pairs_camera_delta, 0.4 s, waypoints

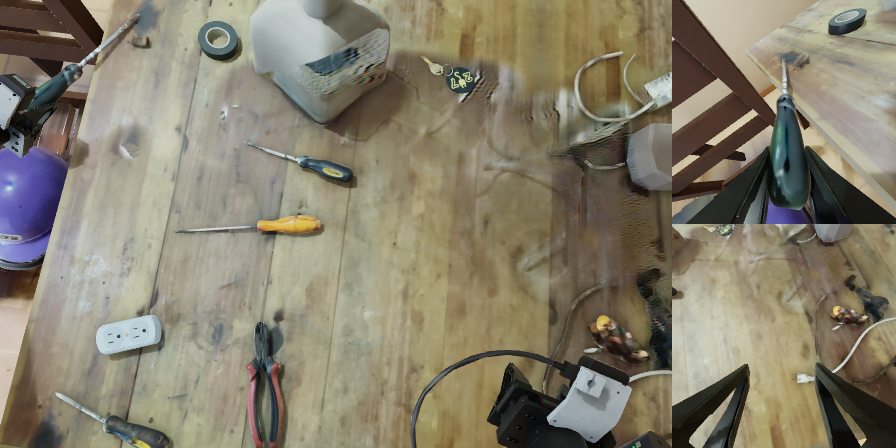R 250 199 552, 19 -38 91, 93 37 -4, 67. L -499 -208 749, 36 -64 68, 75 63 20, 36. Camera 744, 4 -21 -98

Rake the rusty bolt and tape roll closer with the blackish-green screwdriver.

R: position x=+0 y=+0 z=+0 rotation rx=+0.1 ry=+0.1 rz=+0.0 grip=+1 | L: position x=+3 y=-6 z=+1 rotation rx=+1.5 ry=-1.9 rz=+1.2 grip=-36
